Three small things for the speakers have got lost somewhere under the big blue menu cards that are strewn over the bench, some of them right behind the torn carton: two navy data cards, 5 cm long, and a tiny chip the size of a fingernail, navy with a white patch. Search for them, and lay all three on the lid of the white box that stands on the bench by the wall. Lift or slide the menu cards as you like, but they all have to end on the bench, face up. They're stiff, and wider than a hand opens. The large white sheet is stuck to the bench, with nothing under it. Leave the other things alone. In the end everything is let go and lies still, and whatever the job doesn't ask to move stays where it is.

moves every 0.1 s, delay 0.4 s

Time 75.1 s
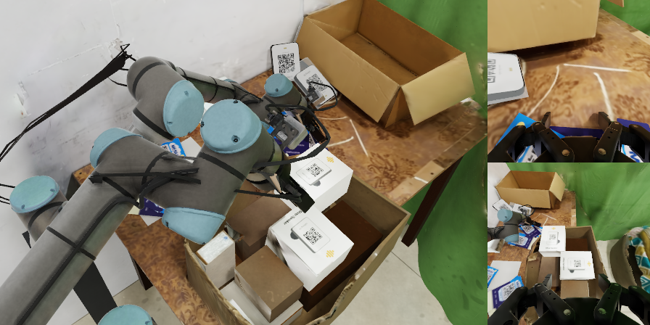C550 R522678382535588531565501424088 L567785525552583519534500406088

L494500501500495500500
L495500501500495500500
L495500501500496501500
L495500501499496501500
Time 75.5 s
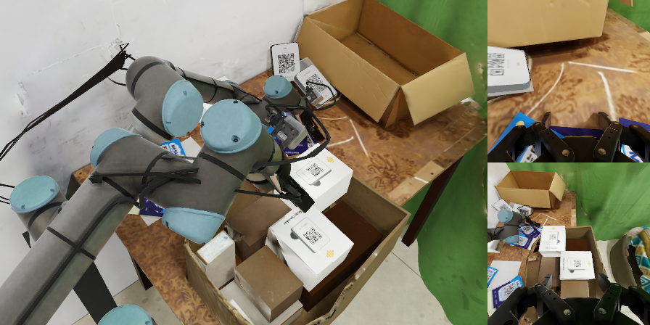C550 R522678382535588531565501424088 L565785525551583521539500408088

L495500501499496501500
L495500500499496500500
L495500500500496500500
L495500500500496500500
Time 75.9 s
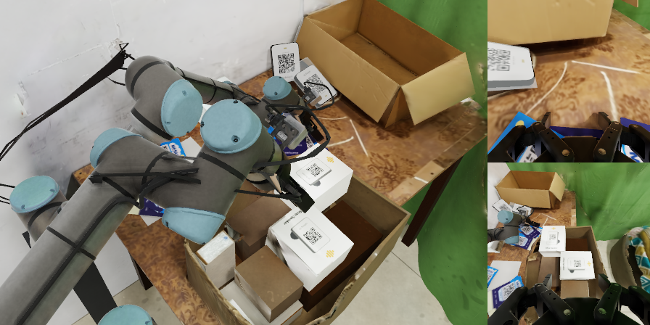C550 R522678382535588531565501424088 L564785525550583523542500409088

L496500500500496500500
L496500501500496500500
L495500501500496501500
L495500501500496501500
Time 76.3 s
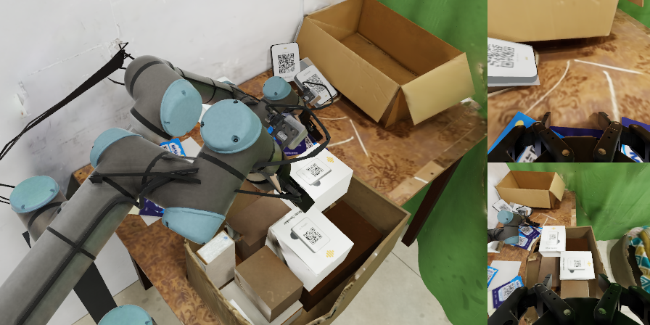C550 R522678382535588531565501424088 L563785526549584524544500410088

L496500500
L497500500
hold
hold
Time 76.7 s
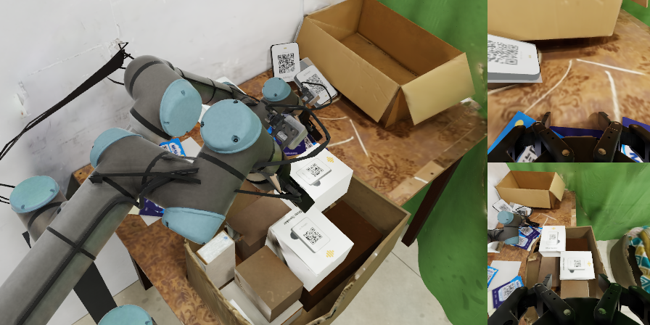C550 R522678382535588531565501424088 L562785526548584526547500412088

hold
hold
L495500498500501500500
L491500496
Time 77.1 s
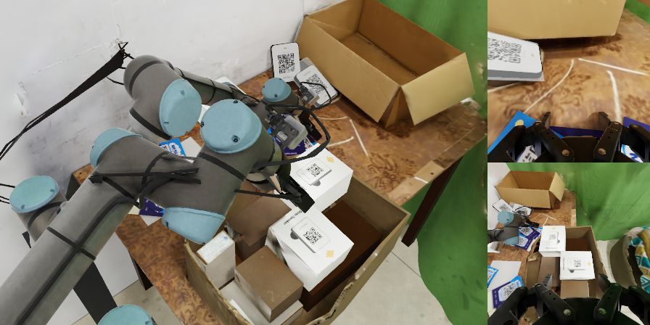C550 R522678382535588531565501424088 L562785526547584527549500413088

L488500494
L485500494500502500500
L483500494500503500500
L483500494
L482500494
L482500493500503499500
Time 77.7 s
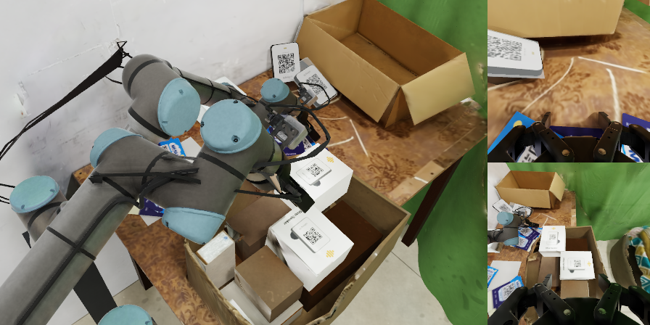C550 R522678382535588531565501424088 L559785525547584526548500412088

L482500493
L482500493
L482500493500503500500
L482500494
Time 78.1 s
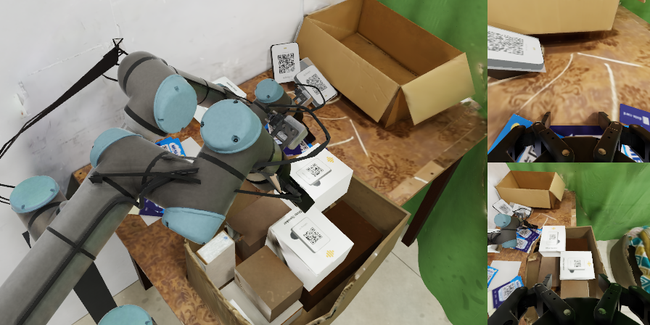C550 R522678382535588531565501424088 L555785523548584525546500411088

L482500494
L482500494500503500500
L488494496
L494488498
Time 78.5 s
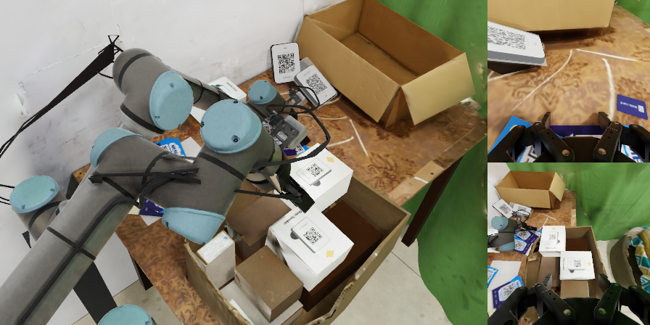C550 R522678382535588531565501424088 L551785521549584524545500410088

L508479487498506505477
L521471476497510510477
L532466465495515515477
L539462458494518519490
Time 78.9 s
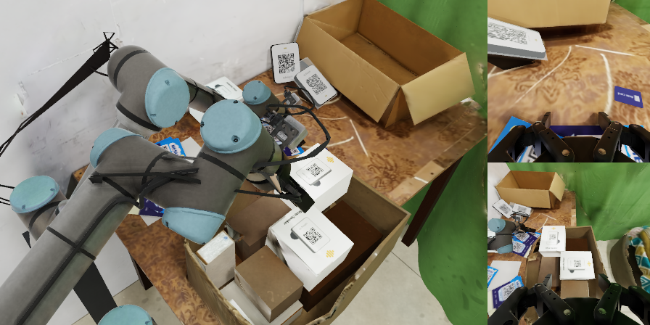C550 R522678382535588531565501424088 L547784520549584523543500410088

L531470466495515515495
L522478476497510511500
L513486486499506506500
L507492493500503503500
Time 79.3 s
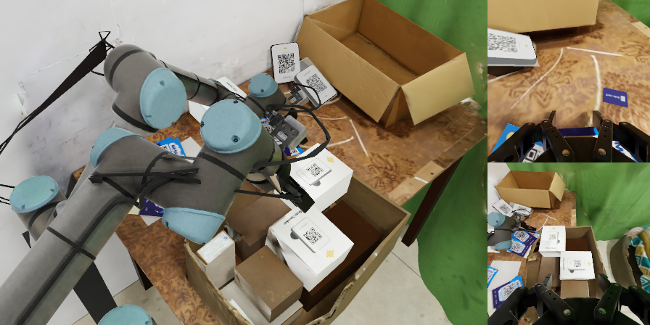C550 R522678382535588531565501424088 L552778514543589516535500406065

L504495497
L502497499
L502498500
hold
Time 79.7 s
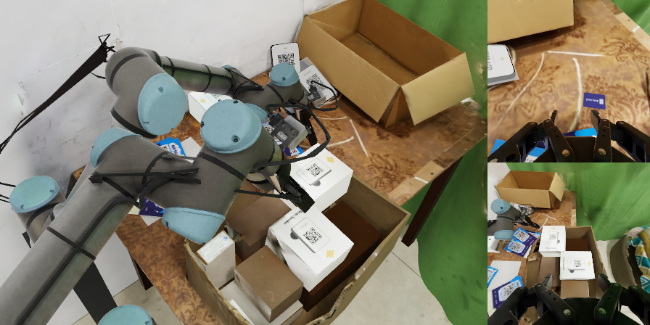C550 R522678382535588531565501424088 L557774508535593511527501404065

hold
hold
hold
hold
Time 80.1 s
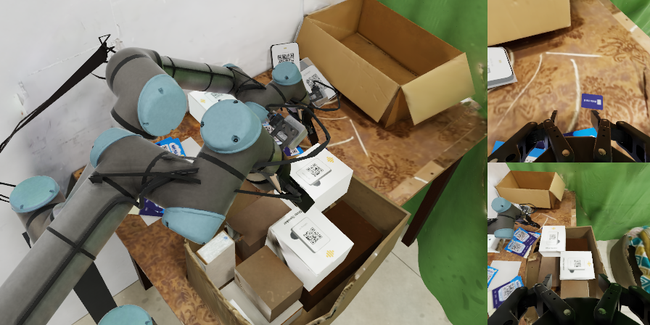C550 R522678382535588531565501424088 L558773508535593511526501403065

L509507495499502501500
L529522483498507505500
L547537469497512509500
L551542464496513511500
L540534470497510509500
L526524479498507506500
L514514488499504504500
